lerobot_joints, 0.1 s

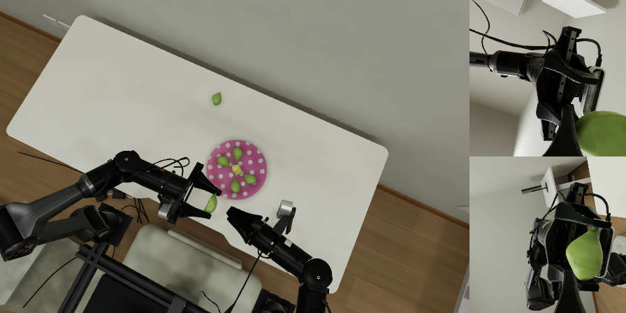R joints 13 70 -48 88 68 -5, 218 -56 418, 14 98 -15, -22 -11 -97, 46. L joints -25 76 -51 -95 60 -92, 218 6 404, 7 -99 -10, 91 10 -41, 56. Camera 234 -54 1097, 16 8 -98, 46 -89 0
{"right_j1.pos": 12.9, "right_j2.pos": 69.8, "right_j3.pos": -47.9, "right_j4.pos": 88.4, "right_j5.pos": 67.9, "right_j6.pos": -5.1, "right_grip.pos": 46, "left_j1.pos": -24.5, "left_j2.pos": 76.5, "left_j3.pos": -50.7, "left_j4.pos": -94.6, "left_j5.pos": 59.9, "left_j6.pos": -91.5, "left_grip.pos": 56}

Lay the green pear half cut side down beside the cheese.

{"right_j1.pos": 12.9, "right_j2.pos": 69.5, "right_j3.pos": -47.9, "right_j4.pos": 89.0, "right_j5.pos": 68.6, "right_j6.pos": -5.2, "right_grip.pos": 46, "left_j1.pos": -24.5, "left_j2.pos": 76.7, "left_j3.pos": -51.1, "left_j4.pos": -95.2, "left_j5.pos": 61.0, "left_j6.pos": -91.7, "left_grip.pos": 49}
